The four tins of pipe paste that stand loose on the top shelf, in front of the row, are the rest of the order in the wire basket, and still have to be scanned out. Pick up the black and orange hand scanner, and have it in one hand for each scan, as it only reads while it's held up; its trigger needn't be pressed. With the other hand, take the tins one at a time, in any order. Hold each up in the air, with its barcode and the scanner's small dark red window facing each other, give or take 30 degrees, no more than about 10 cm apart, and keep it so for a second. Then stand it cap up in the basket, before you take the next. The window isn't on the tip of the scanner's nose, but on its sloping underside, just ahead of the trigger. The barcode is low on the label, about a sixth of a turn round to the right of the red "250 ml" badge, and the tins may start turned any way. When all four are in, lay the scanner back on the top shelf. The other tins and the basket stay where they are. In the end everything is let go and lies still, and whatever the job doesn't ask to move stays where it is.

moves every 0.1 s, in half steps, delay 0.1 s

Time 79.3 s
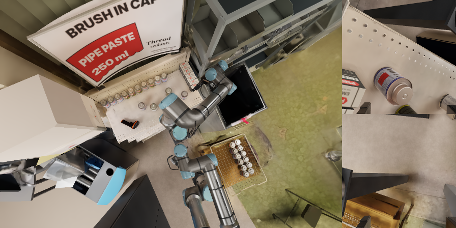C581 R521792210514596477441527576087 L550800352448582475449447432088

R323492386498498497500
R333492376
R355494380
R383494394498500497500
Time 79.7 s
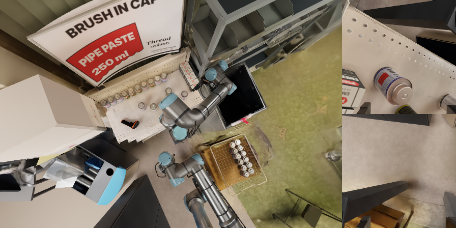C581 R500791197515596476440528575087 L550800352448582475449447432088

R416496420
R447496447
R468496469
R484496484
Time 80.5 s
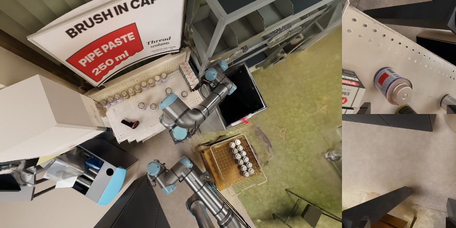C581 R487791185517595475441530575087 L550800352448582475449447432088

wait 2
R491498509503502500500
R475496530504508499500
R447494560510518500500
R413494599513530501500
R377498637518542502500
R344504675521554502500
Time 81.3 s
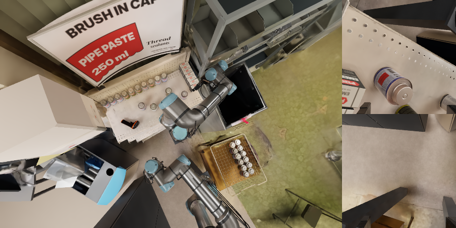C581 R481790191514596477446527580087 L550800352448582475449447432088

R316514704525564504500
R353516666520552503500
R339528681521558505500
R325544696520564508500
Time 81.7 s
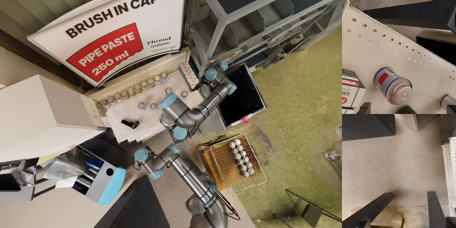C581 R462791213509598484466518592087 L550800352448582475449447432088

R360540659516552506500
R343556676517560510500
R335572689518564512500
R369562650514552510500
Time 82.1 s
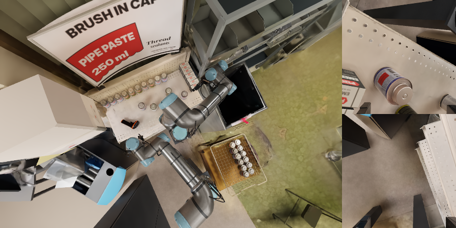C581 R443795234502599490488510599087 L550800352448582475449447432088

R358576663515558511500
R356590664514560512500
R351602670513564515500
R356610666513564515500
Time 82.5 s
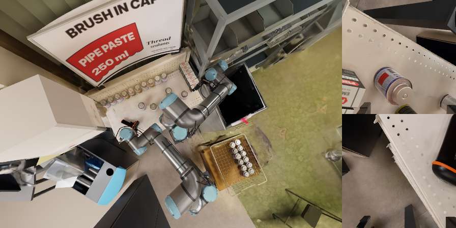C581 R425804254496600497512503599087 L550800352448582475449447432088

R372608648510558515500
R397596620508550514500
R427574587505536511500
R453550555503524508500
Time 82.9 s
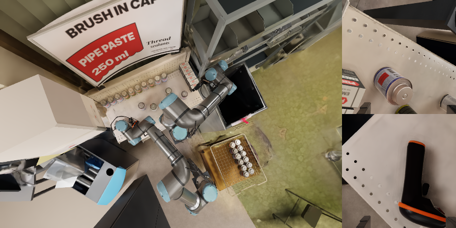C581 R409816272490599504536500593087 L550800352448582475449447432088

R476532532502514503500
R487518516501508502500
R496512508
R499508506
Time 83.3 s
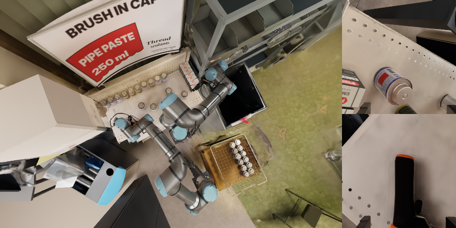C581 R405820277487599506543500590087 L550800352448582475449447432088

R501506502
R501504502
hold
hold
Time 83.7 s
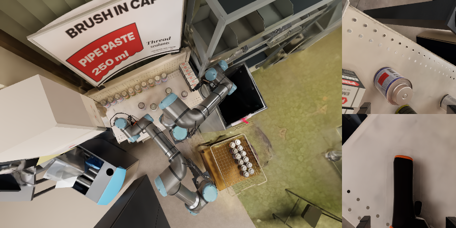C581 R405821277487599506544500590087 L550800352448582475449447432088

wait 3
R496510501500500500493
R488520504499500498493
R483528504499500498493
R479534505
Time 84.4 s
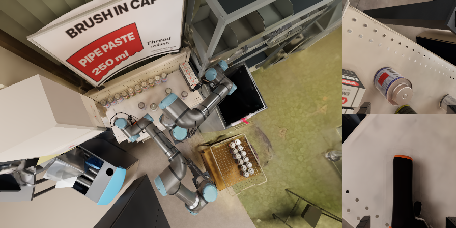C581 R405822278488599506544500590084 L550800352448582475449447432088

R476538505
R476538505
R475540506499500498490
R475540506499500498490
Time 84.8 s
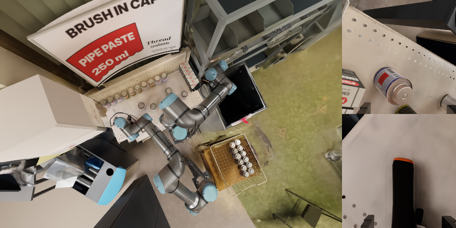C581 R402826279488599506544500590080 L550800352448582475449447432088

R476540505499500498490
R482532503
R486530500
R488528501
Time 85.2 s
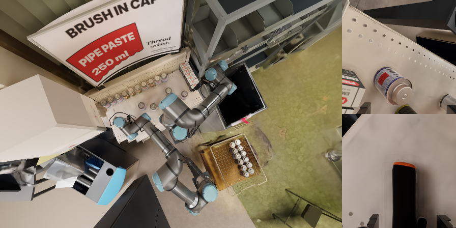C581 R400831280489599505544500590070 L550800352448582475449447432088

R490528500
R490528500500500497500
R490524500
R492524499
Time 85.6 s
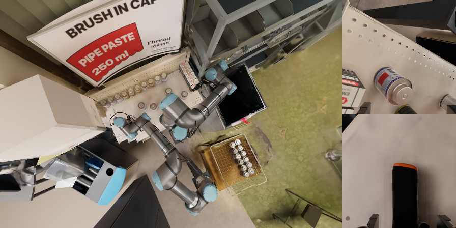C581 R399834280490599505544500590070 L550800352448582475449447432088

R494522499
R494522499
R496520498
R494518499
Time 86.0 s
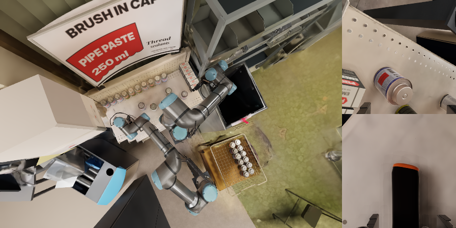C581 R398837280491599505544500590070 L550800352448582475449447432088

R496516498
R496516498
R496514498
R498514497
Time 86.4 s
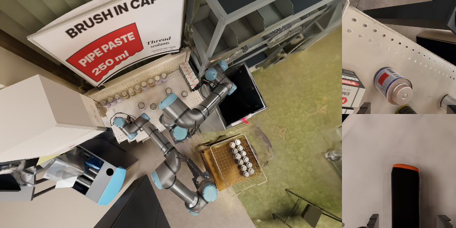C581 R398839281490599505544500590070 L550800352448582475449447432088

R498512497
R498510497
R498510497
R498510497
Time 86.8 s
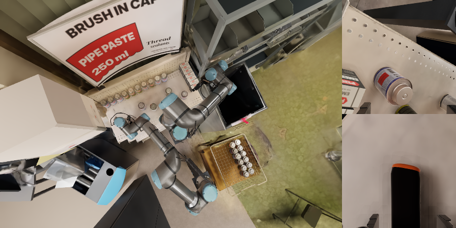C581 R398840281490599505544500590070 L550800352448582475449447432088

R498510497
R498510497
R498510497
R498510497
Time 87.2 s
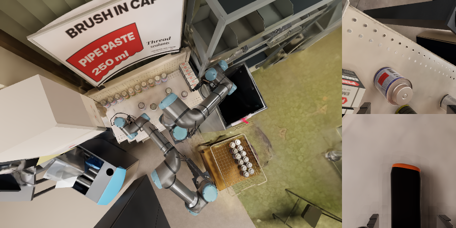C581 R398841281490599505544500590070 L550800352448582475449447432088

R498512497
R498510497
R498506497499500498460
R498504497499500498460
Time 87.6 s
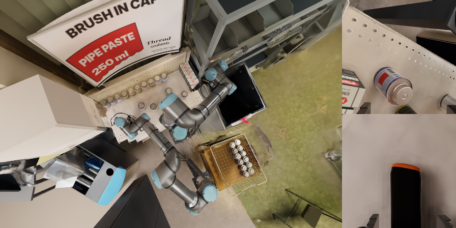C581 R398842281490599505544500590070 L550800352448582475449447432088

R498502497499500498460
R498498497
R498498497500500500460
R499496498500500500460
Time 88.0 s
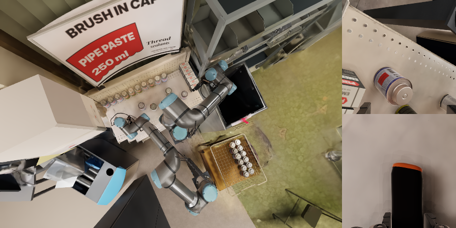C581 R398842280491599505544500590041 L550800352448582475449447432088

R499496498500500500461
R500496500500500500461
R498496501500500500461
hold
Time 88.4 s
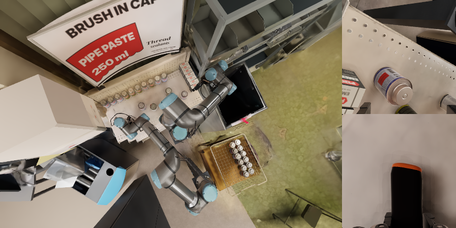C581 R397842280491600505544500590039 L550800352448582475449447432088

hold
hold
hold
hold
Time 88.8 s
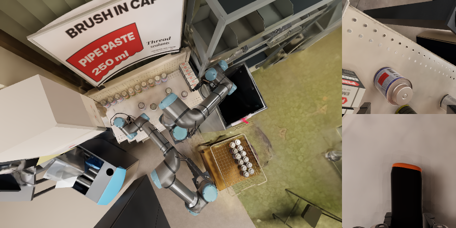C581 R397842280491600505544500590039 L550800352448582475449447432088

R515456487
R529412475
R552380453499496498490
R570358436500490497490
R589362415498486494490
R573396431499488496490
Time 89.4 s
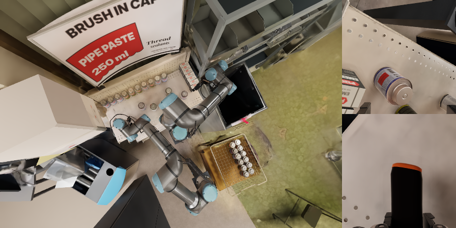C581 R402830275492600504543500590039 L550800352448582475449447432088

R584404421500486493490
R591408413500486493490
R603404400499484491490
R610398389499482491490
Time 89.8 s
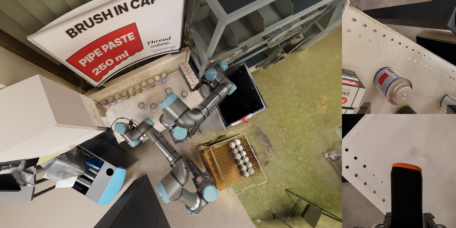C581 R414816264495600503537499593039 L550800352448582475449447432088

R587420411500484493490
R590420409500484493490
R593418407500484493490
R603408397499482491490
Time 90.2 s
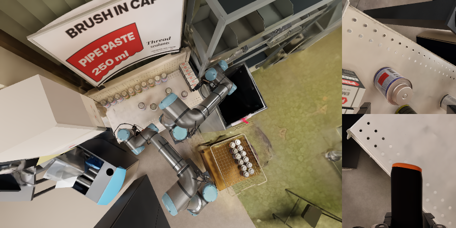C581 R425806253498600503530498595039 L550800352448582475449447432088

R612400388499482491490
R588422410500486493490
R590420409500484493490
R593418407500484493490
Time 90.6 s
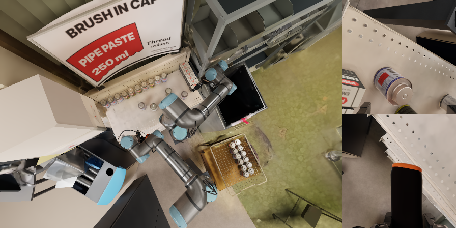C581 R436796242501600502524498597039 L550800352448582475449447432088

R605408399499482491490
R618400396499482491490
R594422418500486493490
R599420422500484493490
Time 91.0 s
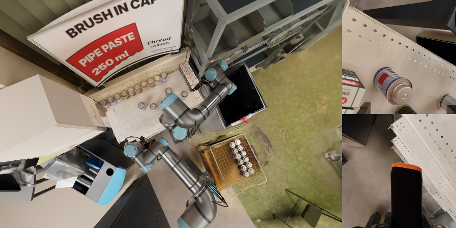C581 R447786231504600502517497598039 L550800352448582475449447432088

R608416428499484491490
R623406427499482491490
R639398433499482491490
R612420450500486493490
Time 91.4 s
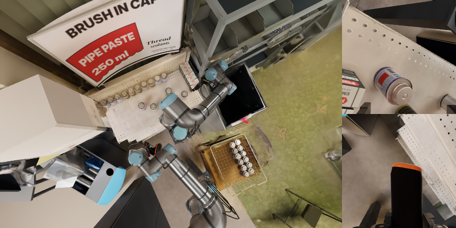C581 R460776222508600502511497599039 L550800352448582475449447432088

R618418455500486493490
R625418462499484491490
R640408466499482491490
R654402471499482491490
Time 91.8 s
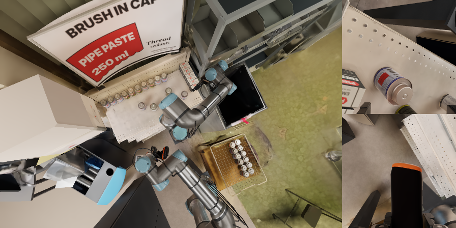C581 R475765216511599502504498600039 L550800352448582475449447432088

R623424479500486493490
R625422482500486493490
R630420483499484491490
R644410486499482491490
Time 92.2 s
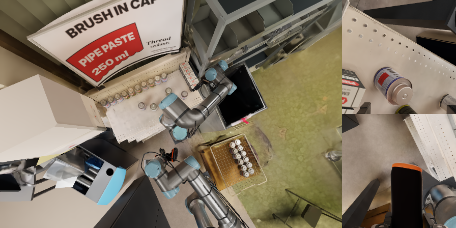C581 R491755214514599502497498600039 L550800352448582475449447432088

R656402485499482491490
R622422489500486493490
R627420488500486493490
R631418488500484493490
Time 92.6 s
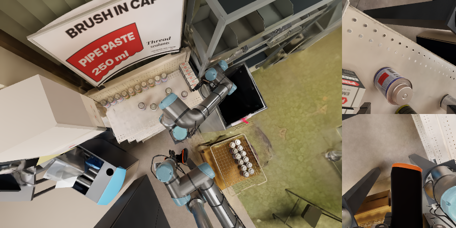C581 R508745212518598503490499599039 L550800352448582475449447432088

R644410486499482491490
R617428488500486493490
R582448491499490496490
R547470494
